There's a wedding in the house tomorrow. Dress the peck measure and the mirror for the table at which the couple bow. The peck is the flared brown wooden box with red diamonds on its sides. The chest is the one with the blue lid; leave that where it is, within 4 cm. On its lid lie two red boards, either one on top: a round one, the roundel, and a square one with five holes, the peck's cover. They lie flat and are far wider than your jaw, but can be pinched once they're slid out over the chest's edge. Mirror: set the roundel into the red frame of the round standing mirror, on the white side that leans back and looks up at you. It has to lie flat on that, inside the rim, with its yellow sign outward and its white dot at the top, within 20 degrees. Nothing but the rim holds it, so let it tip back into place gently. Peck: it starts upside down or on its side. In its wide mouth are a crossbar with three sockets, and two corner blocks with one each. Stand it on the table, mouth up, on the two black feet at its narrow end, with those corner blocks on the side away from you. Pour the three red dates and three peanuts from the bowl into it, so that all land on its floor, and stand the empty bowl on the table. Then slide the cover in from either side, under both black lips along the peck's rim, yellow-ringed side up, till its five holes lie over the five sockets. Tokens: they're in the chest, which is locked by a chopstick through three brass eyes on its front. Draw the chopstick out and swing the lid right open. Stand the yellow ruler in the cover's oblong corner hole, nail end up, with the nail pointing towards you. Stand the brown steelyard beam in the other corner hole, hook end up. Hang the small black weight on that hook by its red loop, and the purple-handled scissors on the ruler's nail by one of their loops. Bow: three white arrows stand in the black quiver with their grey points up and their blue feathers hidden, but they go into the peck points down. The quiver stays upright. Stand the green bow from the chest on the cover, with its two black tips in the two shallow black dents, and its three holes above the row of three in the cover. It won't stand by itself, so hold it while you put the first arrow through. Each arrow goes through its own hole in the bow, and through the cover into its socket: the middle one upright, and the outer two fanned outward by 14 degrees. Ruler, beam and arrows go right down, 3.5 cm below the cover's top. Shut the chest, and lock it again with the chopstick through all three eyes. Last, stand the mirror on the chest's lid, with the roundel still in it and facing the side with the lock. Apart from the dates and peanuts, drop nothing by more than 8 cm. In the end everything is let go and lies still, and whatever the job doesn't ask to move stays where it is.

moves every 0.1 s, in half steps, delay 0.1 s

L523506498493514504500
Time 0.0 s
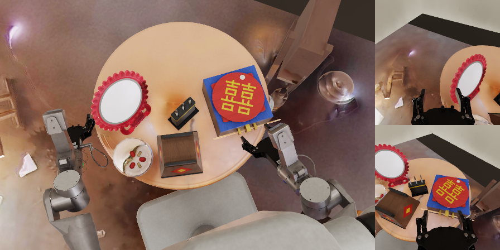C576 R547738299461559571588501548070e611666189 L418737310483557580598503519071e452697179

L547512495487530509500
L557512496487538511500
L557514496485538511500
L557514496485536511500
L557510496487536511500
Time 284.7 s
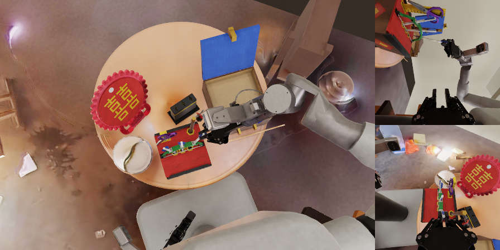C576 R508731294431570481473499596006e620674262 L502731244557500582492400506020e419670157

R497512497
R497512497
R499512498
R499512498
R499508498
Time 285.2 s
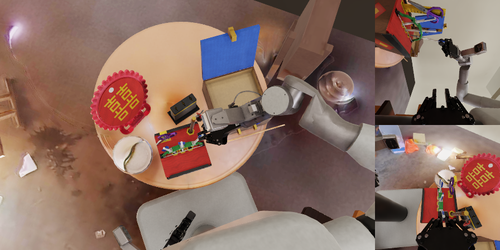C576 R507734294431570481473499596006e619675262 L502731244557500582492400506020e419670157

hold
hold
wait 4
R500500498498502500500
hold
hold
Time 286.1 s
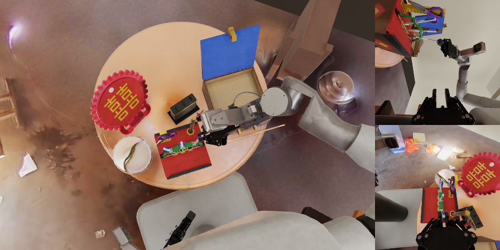C576 R507735294432570481473500596006e619675262 L502731244557500582492400506020e419670157

hold
hold
R496502501
R496508499
R498514500
R500514500
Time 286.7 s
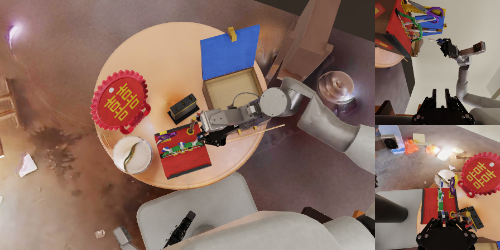C576 R506735294431570481474500596006e619676261 L502731244557500582492400506020e419670157

R498516500
R498516500
R496520499
R496522499
R496520499
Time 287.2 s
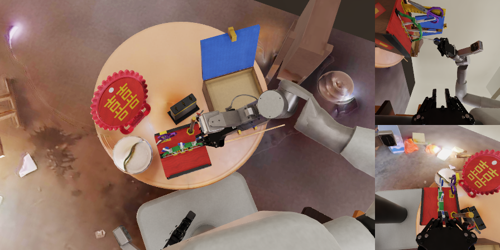C576 R505739293431570481474500596006e617677261 L502731244557500582492400506020e419670157

R498510500
R498510500
R498512500
R498514500
R498514501
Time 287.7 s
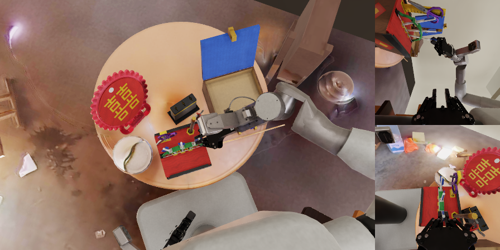C576 R505742293431570481474500597006e616678261 L502731244557500582492400506020e419670157

R498512500
R500506500
hold
hold
hold
R500502500502500500514
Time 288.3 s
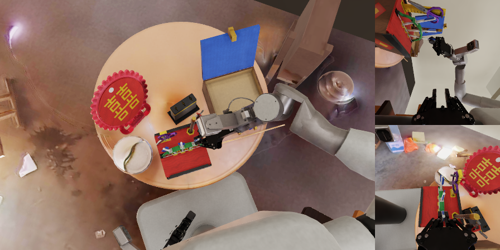C576 R505743293431570481474500596006e616679261 L502731244557500582492400506020e419670157

R500502500502500500513
R500502498500500500509
hold
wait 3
R521480505
R540458512
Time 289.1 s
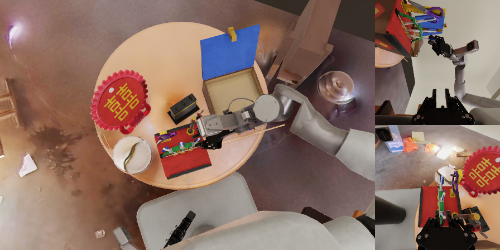C576 R506742293431570481474500597017e617678261 L502731244557500582492400506020e419670157

R551458536500504498500
R550472548499510496500
R543480548497512495500
R538484553497514495500
R538486561498516493500
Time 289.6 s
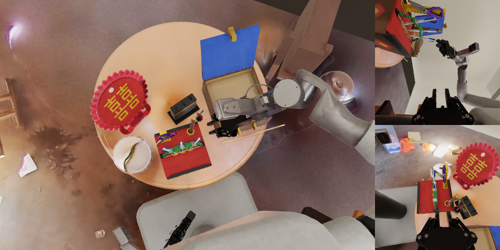C576 R516735302431571485480502598017e622672261 L502731244557500582492400506020e419670157

R538484569498516493500
R527488548499510498500
R525486550499512498500
R529484557497514497500
R533478572497518495500
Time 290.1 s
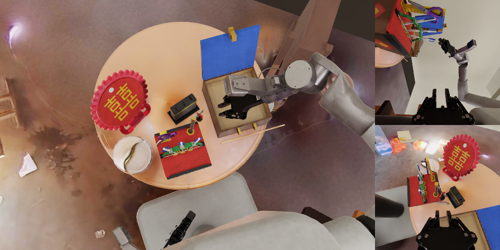C576 R524732316433573492493505600017e623669264 L502731244557500582492400506020e419670157

R523484549499512496500
R519480548499512498495
R525480558495514497495
R529474573497516497494
R518480552498512500495
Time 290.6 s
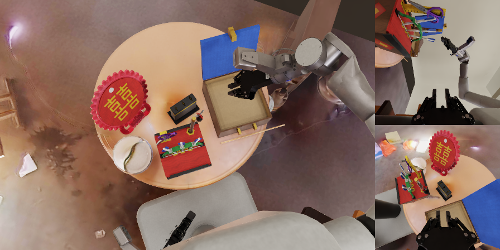C576 R530728330435576497505508600013e622668268 L502731244557500582492400506020e419670157

R516480550496512499495
R521478557495514497495
R523472572497516497495
R514480549498512500500
R514482549496512499500
